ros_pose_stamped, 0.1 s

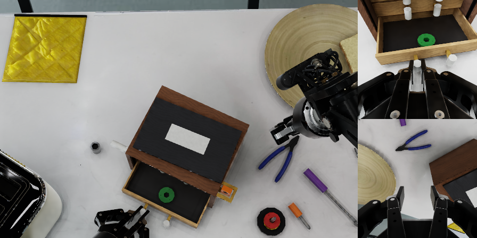R 423 -215 216, 23 13 -96, -49 87 0, 47. L 293 79 27, 64 -49 -59, -62 -79 -1, 14. Camera 101 5 1175, 33 -1 -94, -3 -100 0
right_pose: {position: {x: 0.4229, y: -0.2148, z: 0.2156}, orientation: {x: -0.250, y: 0.959, z: 0.032, w: 0.129}}
right_gripper: {position: 0.0467}
left_pose: {position: {x: 0.2928, y: 0.0787, z: 0.0270}, orientation: {x: 0.842, y: -0.293, z: 0.428, w: 0.144}}
left_gripper: {position: 0.0136}

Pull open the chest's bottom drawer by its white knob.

right_gripper: {position: 0.0477}
left_pose: {position: {x: 0.2857, y: 0.0826, z: 0.0270}, orientation: {x: 0.843, y: -0.292, z: 0.428, w: 0.145}}
left_gripper: {position: 0.0069}
